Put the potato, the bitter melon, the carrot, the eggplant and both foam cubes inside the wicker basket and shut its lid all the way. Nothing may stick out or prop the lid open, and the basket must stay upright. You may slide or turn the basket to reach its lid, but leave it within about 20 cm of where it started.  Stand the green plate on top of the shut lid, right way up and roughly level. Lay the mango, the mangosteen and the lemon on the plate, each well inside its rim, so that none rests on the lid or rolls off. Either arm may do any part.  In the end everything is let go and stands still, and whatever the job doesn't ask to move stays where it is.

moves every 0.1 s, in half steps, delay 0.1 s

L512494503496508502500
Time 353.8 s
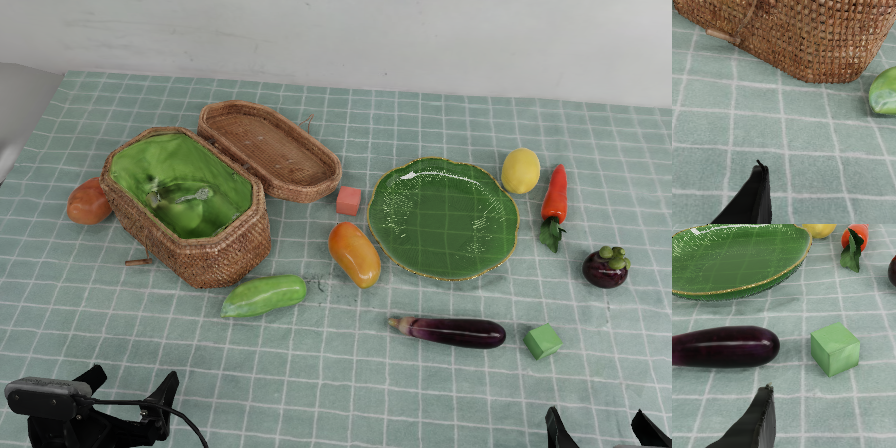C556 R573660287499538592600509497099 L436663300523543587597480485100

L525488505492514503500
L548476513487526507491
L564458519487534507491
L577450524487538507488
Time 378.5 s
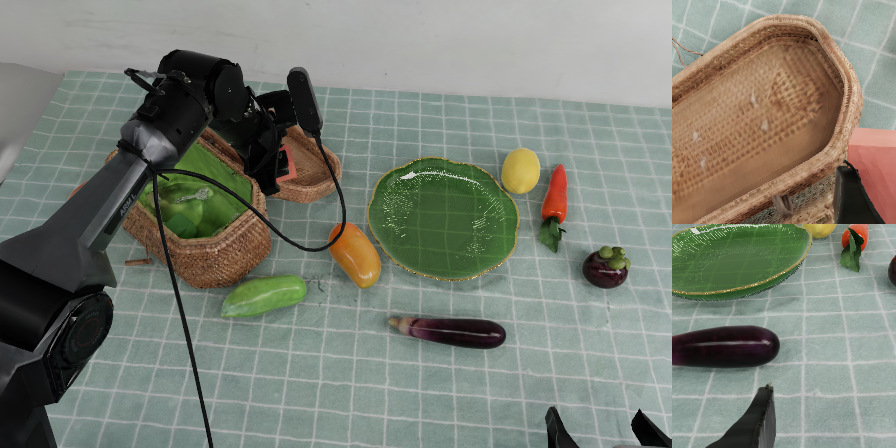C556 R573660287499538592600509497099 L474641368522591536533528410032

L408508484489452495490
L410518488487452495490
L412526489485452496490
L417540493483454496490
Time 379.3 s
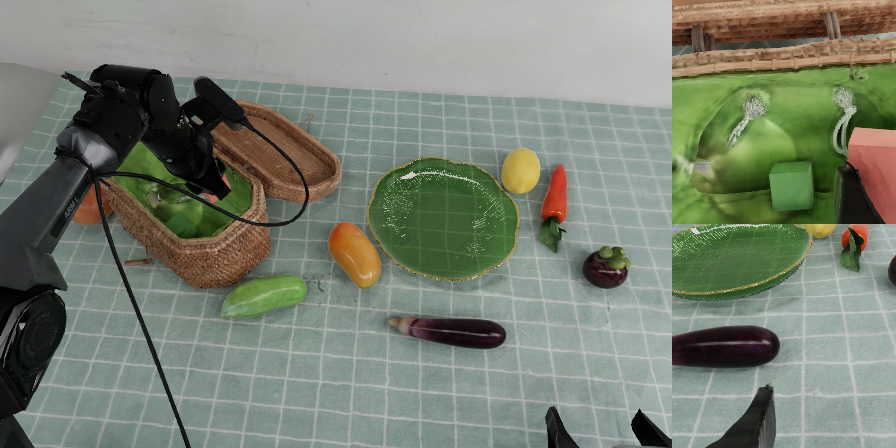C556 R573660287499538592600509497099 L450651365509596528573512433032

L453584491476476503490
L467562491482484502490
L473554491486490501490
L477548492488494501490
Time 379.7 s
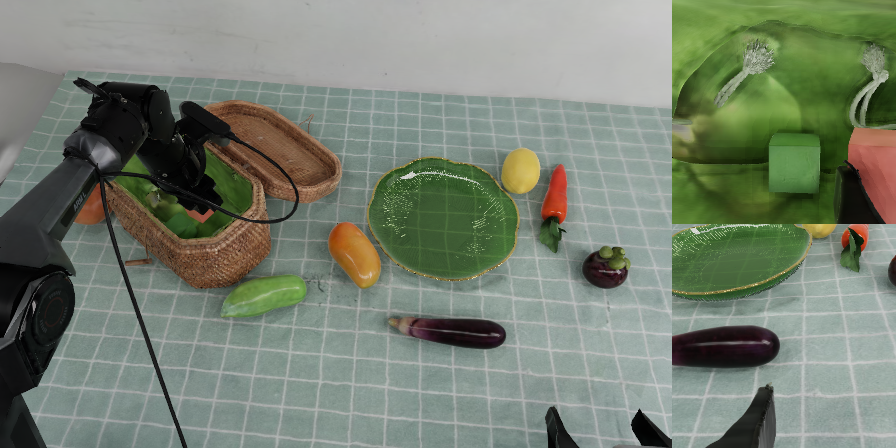C556 R573660287499538592600509497099 L445661364506598518579506439032

L479550492488496503490
L481546496490496503490
L486540498492496501490
L488532501494498501490
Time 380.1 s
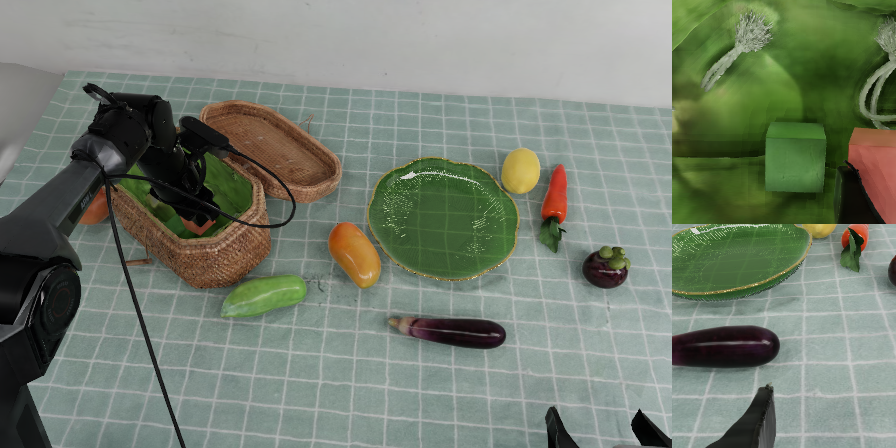C556 R573660287499538592600509497099 L444667362505599512580503440032

L490528503
L492526505496498500490
L494524505
L494524505496500502490
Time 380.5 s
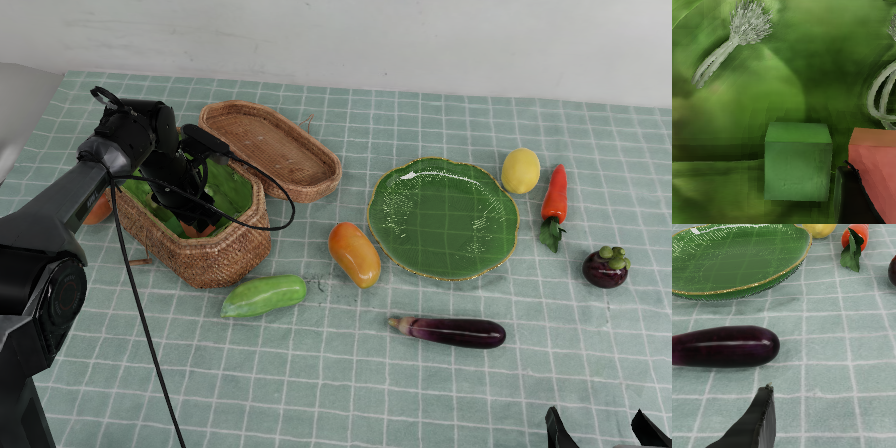C556 R573660287499538592600509497099 L443671362504600508580502440032

L494518505
L493512507
L493506507
L493502507502498500522
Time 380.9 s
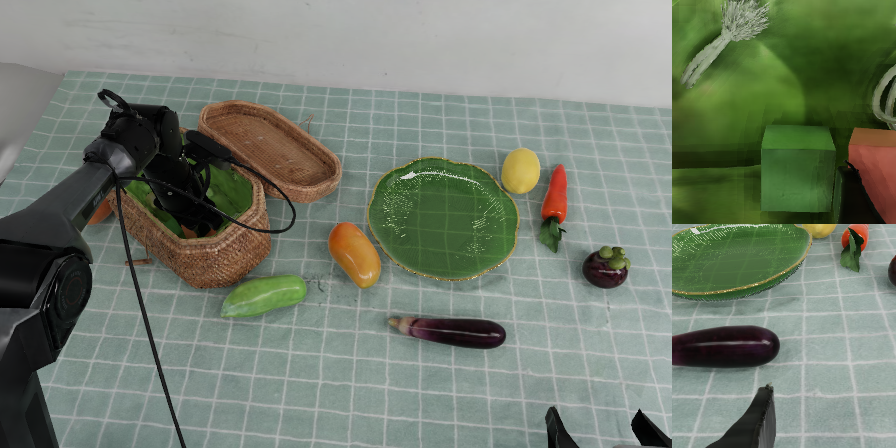C556 R573660287499538592600509497099 L443673362504600506580501440032

L493502507502498500522
L493502507502498500518
L493502507
L497500506
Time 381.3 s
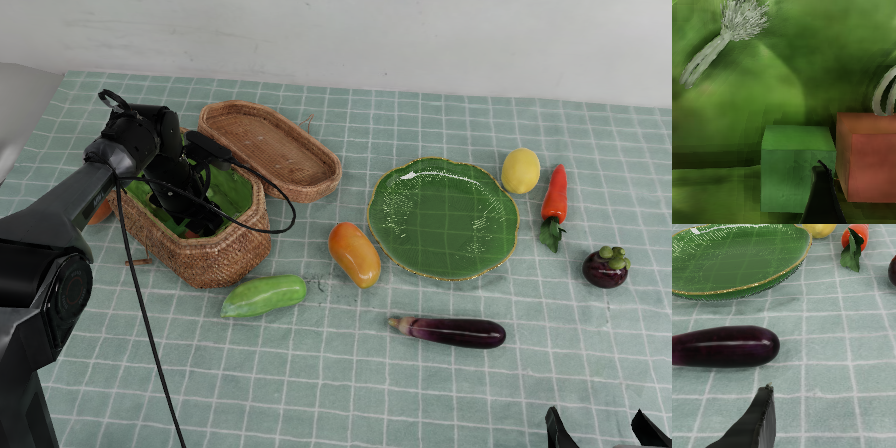C556 R573660287499538592600509497099 L443674362504600506580501440052

L497500506
L498498504
hold
hold
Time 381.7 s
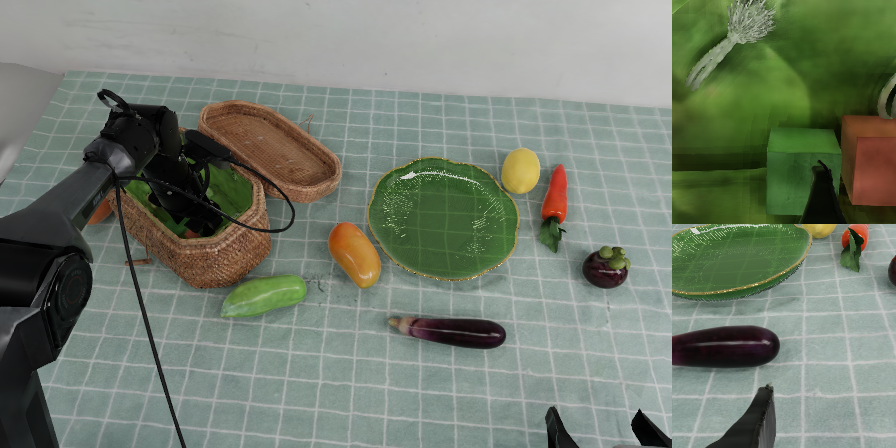C556 R573660287499538592600509497099 L442673363504600507580501441053

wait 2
L500476500506500499500
L500452498512500499500
L498414500522500496500
L498386498528500495500
L480384502529502493500
L464392506527504493500
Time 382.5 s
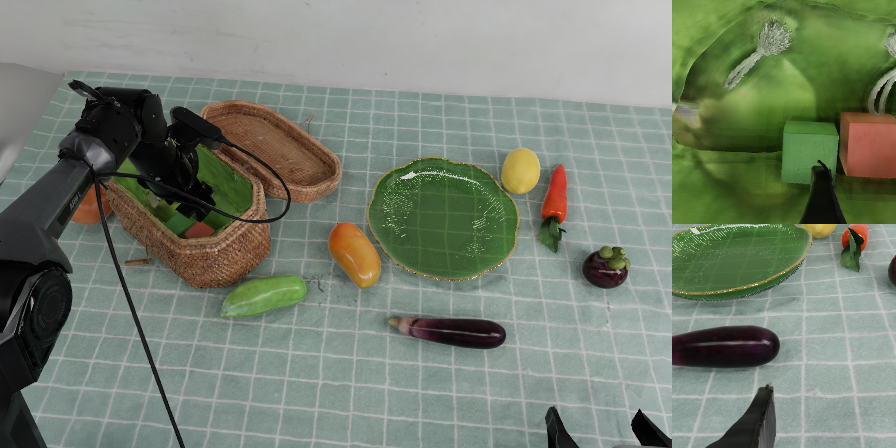C556 R573660287499538592600509497099 L442660364506598520581507442053

L447418508521506492508
L440436506517506490508
L436456501513506491513
L432468499511508491509
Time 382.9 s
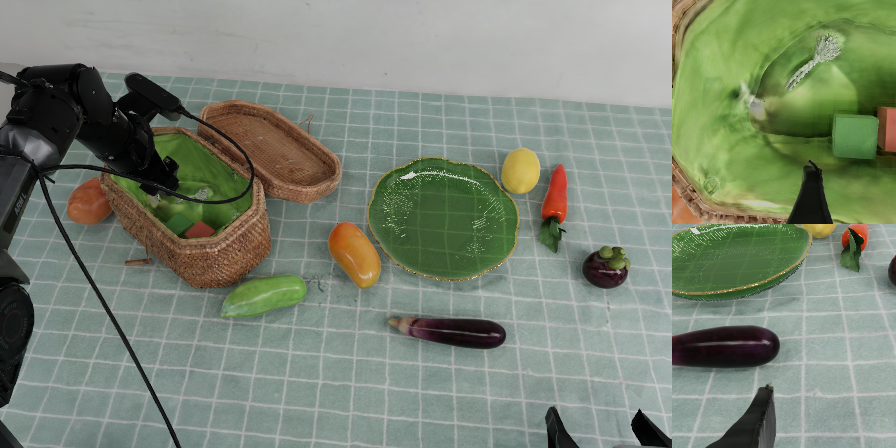C556 R573660287499538592600509497099 L430647366510594532581511442064

L430476500509508491513
L430484500509508491510
L432490499509510491514
L432498499507510491510
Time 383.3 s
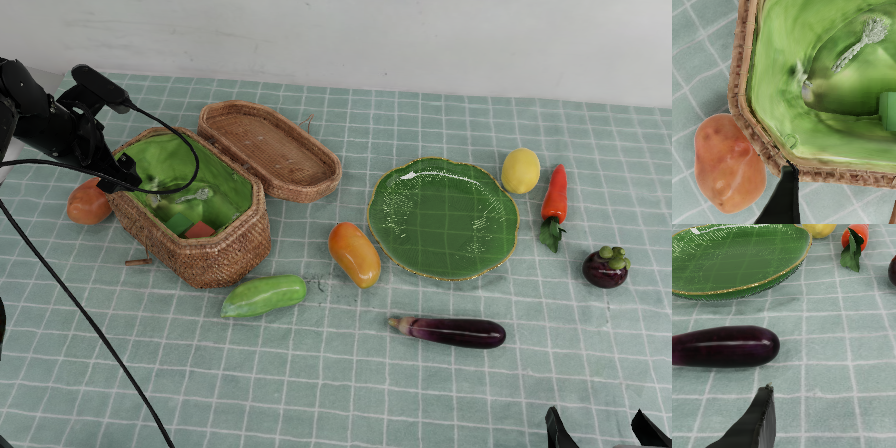C556 R573660287499538592600509497099 L416644367514592537580511441082

L432508503507510491514
L432516505505510491510
L437526509505510491506
L443530512503510490500
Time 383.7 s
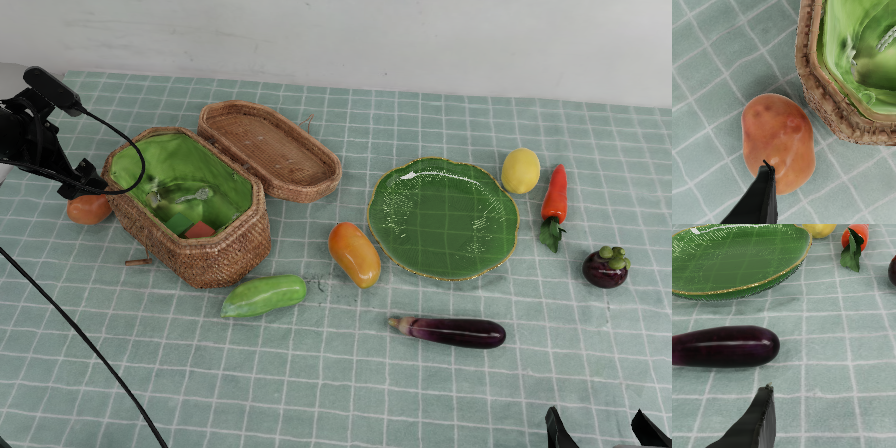C556 R573660287499538592600509497099 L404646368518590540579511439095

L467522510503508492500
L477522511501508492500
L483522510501508492500
L485522512501508492500
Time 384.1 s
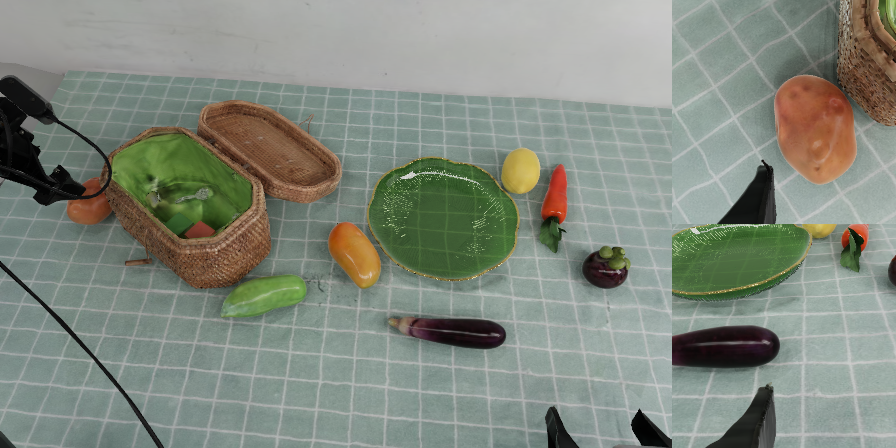C556 R573660287499538592600509497099 L395651370522589541577510437096

L489522509501506492500
L496514504501504494500
L500510504501504494500
L501508506501504494500
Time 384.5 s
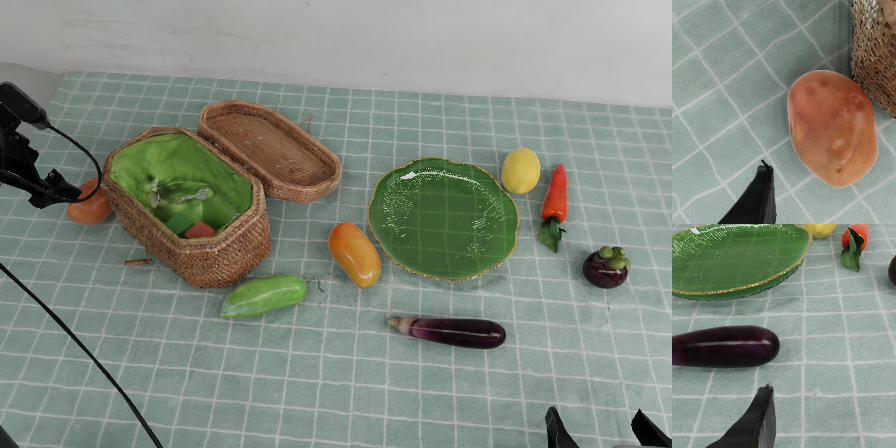C556 R573660287499538592600509497099 L393655371524588541576509436096

L499510508502504496500
L499510508502504496500
L499510508502504496500
L499508508501504494500
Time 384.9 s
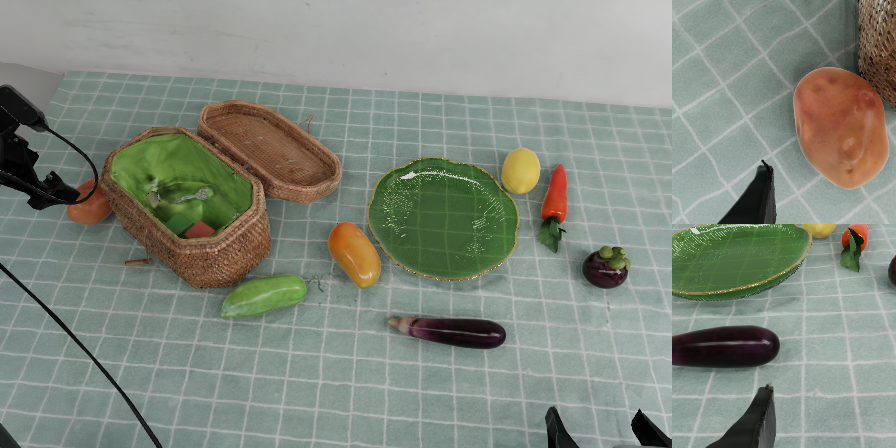C556 R573660287499538592600509497099 L391657373525588541576508435096

L502504504502502496500
L506500501
L510498501
L510498501
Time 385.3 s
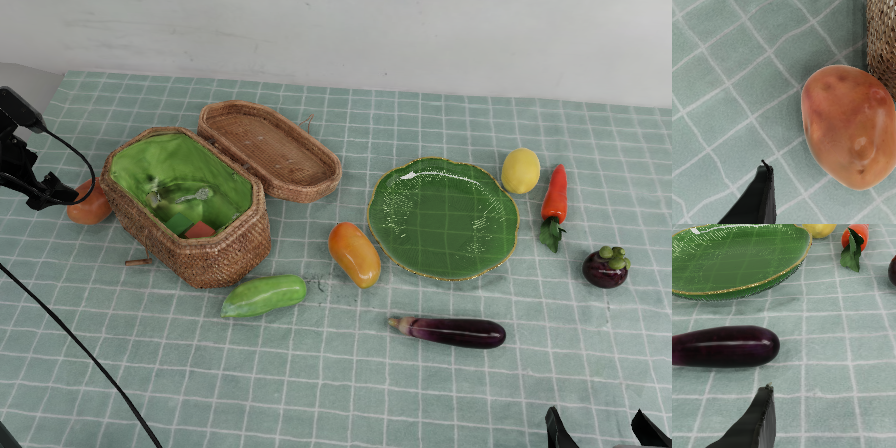C556 R573660287499538592600509497099 L390658373525588541576508435096

L510498501
L510498501
L508498499
L506498499
L506500497
L504500498
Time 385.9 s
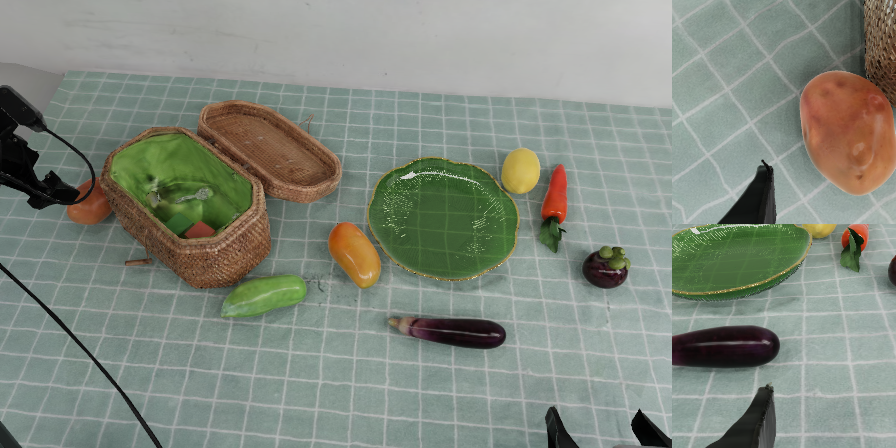C556 R573660287499538592600509497099 L391658374526587542576508435096

L502500498
L502500496
hold
L498520504497498494500
L495536511495494490500
L496558519490488485500
L492572523488484483500
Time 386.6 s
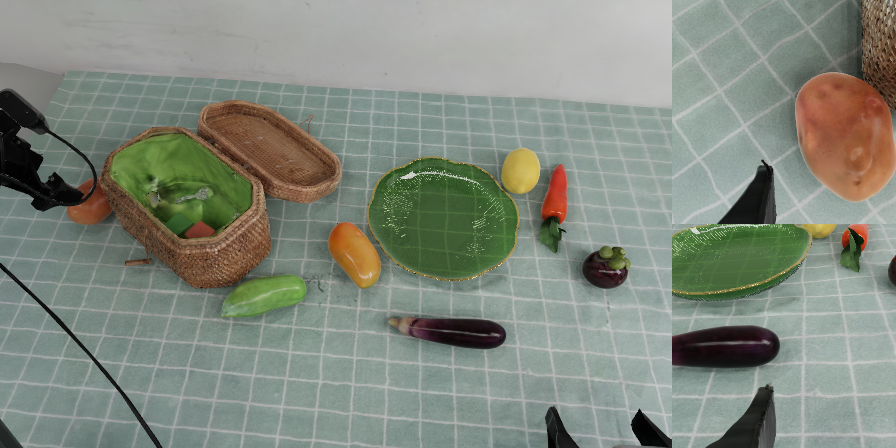C556 R573660287499538592600509497099 L391662374530587539577503436096

L493570527490480481500
L495562527492480483500
L495544525495484488500
L496536521497486492500
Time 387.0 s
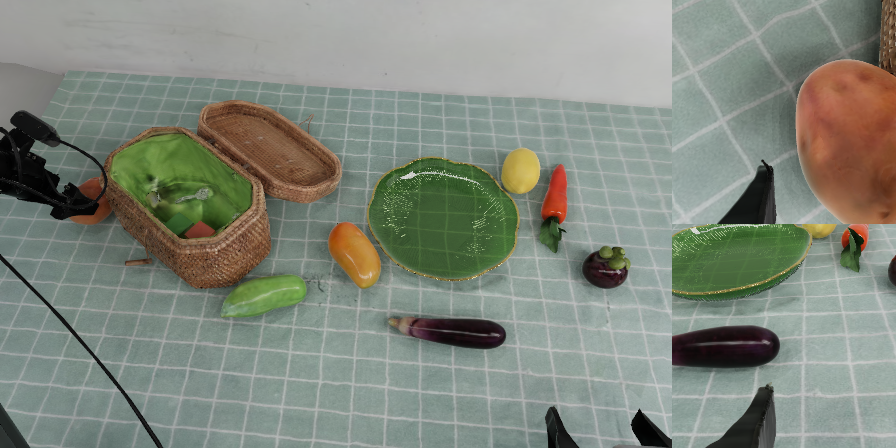C556 R573660287499538592600509497099 L392674376535587535582490443096

L498530520497488494500
L498526518499488494500
L498524516497490494500
L500518514500492496500
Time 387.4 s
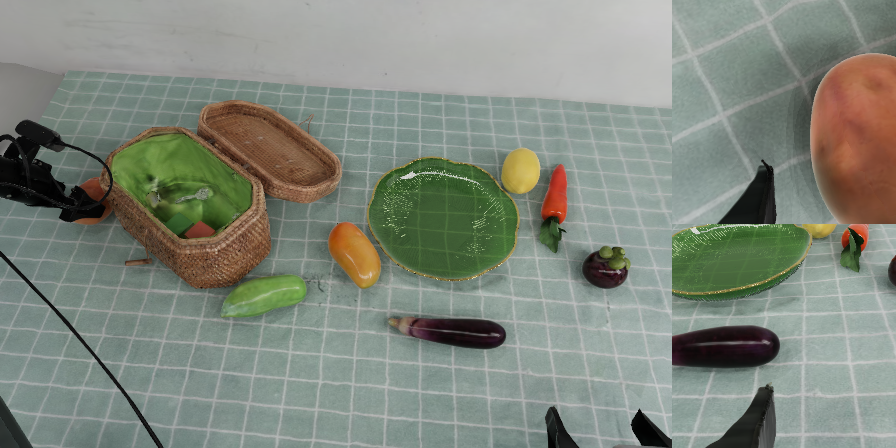C556 R573660287499538592600509497099 L392678378537586535584486447096

L500516514500494498500
L500516514500494498500
L501518514500494498500
L503518514500494498500
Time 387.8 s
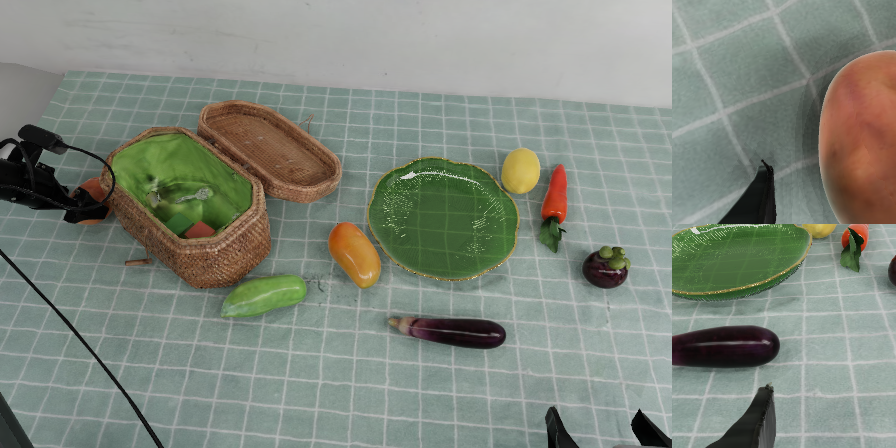C556 R573660287499538592600509497099 L392681378538586535585483450096

L503512514
L501508512500496500460
L501506510500498500460
L501504508500498500460
